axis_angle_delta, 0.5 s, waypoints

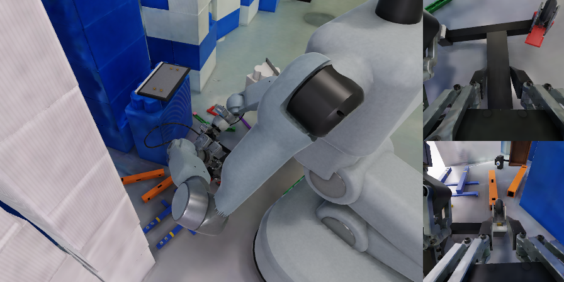R 469 128 71, 2 87 -50, 100 0 3, 22. L 367 59 49, 0 -64 -77, -100 1 -1, 35. Camera -143 566 1000, 50 -44 -75, -66 -75 0

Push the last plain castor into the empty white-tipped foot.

right position: -0.4 -0.3 0.3; rotation: -0.87 0.48 0.12 1.6; gripper: 0.0
left position: -0.4 0.2 -0.2; rotation: 0.71 0.68 -0.17 0.7; gripper: 0.0
